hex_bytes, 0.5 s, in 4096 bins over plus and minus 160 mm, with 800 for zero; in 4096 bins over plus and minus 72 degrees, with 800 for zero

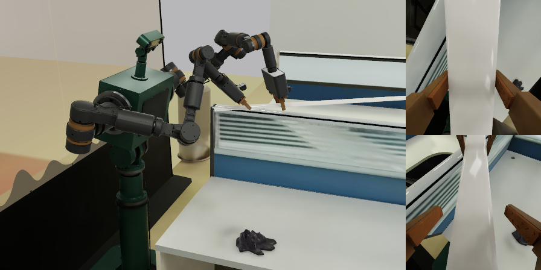R 164 528 1799, 69 71 18, 25 -1 -97, 72. L 310 543 1831, 27 96 7, 24 1 -97, 46. Base. Camera 939, 0 34 94, 100 0 0

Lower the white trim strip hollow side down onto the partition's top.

7B67FF8478008008000008008008008028017FCFE1800800800
